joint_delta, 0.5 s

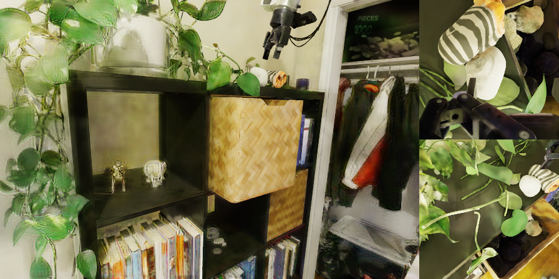R joints -13 2 11 -83 5 97 -66, 613 -6 475, 20 9 -98, -88 45 -14, 88. Camera 74 699 319, 77 -61 -18, -62 -79 3

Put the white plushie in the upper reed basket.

R489534493537521516406501
